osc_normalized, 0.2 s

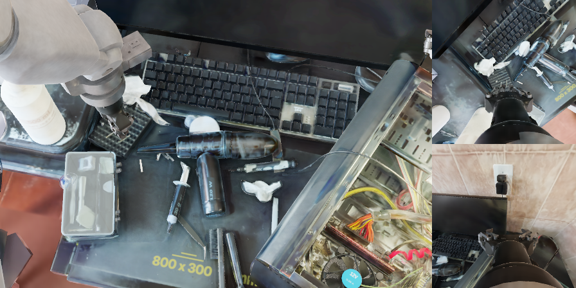R 653 -216 290, 78 11 -61, 15 -99 1, 102. L 485 316 49, 1 0 -100, -67 -74 0, 13. Camera 98 54 975, 40 8 -91, 20 -98 0

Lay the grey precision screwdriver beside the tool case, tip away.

[0.000, 0.000, 0.000, 0.000, 0.000, 0.000, -1.00, -0.007, -0.160, 0.173, 0.009, -0.013, -0.090, 0.73]
